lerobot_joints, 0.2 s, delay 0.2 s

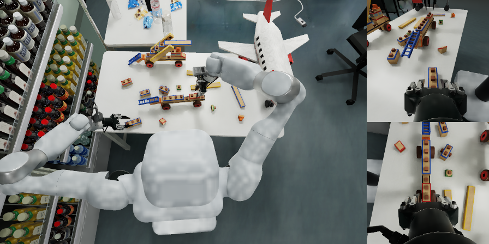R joints 60 61 -114 87 64 -19 -48, 513 -127 124, -1 25 -97, 100 3 0, 41. L joints -70 -14 139 -101 -53 -9 39, 391 273 46, 20 -67 -71, -96 -28 -1, 47. Camera -27 -25 1216, 32 -1 -95, -6 -100 -1
{"right_j1.pos": 60.5, "right_j2.pos": 61.0, "right_j3.pos": -113.6, "right_j4.pos": 87.4, "right_j5.pos": 63.7, "right_j6.pos": -19.1, "right_j7.pos": -48.1, "right_grip.pos": 46, "left_j1.pos": -69.5, "left_j2.pos": -13.6, "left_j3.pos": 139.0, "left_j4.pos": -100.5, "left_j5.pos": -53.2, "left_j6.pos": -8.7, "left_j7.pos": 39.1, "left_grip.pos": 53}

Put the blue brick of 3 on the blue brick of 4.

{"right_j1.pos": 60.5, "right_j2.pos": 61.0, "right_j3.pos": -113.6, "right_j4.pos": 87.4, "right_j5.pos": 63.7, "right_j6.pos": -19.1, "right_j7.pos": -48.1, "right_grip.pos": 46, "left_j1.pos": -62.8, "left_j2.pos": -17.7, "left_j3.pos": 136.2, "left_j4.pos": -100.2, "left_j5.pos": -55.2, "left_j6.pos": -10.8, "left_j7.pos": 34.8, "left_grip.pos": 53}
